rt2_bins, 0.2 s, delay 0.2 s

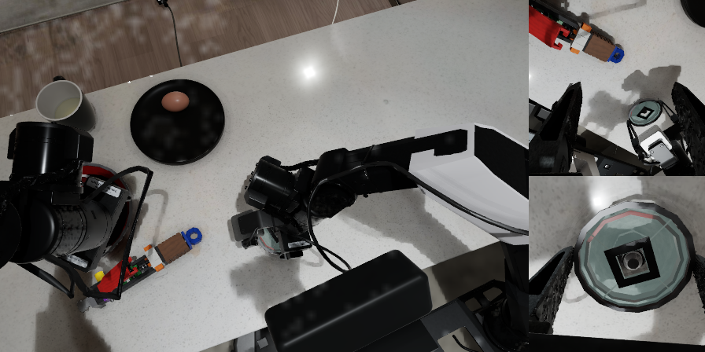R 285 -24 47, 5 24 -97, 98 -22 0, 88. L 360 199 221, 21 -8 -97, 67 -71 21, 66. Camera 186 51 718, 29 -13 -95, -41 -91 0

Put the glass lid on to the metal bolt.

0 128 128 128 128 128 128 138 128 128 128 128 128 128 87
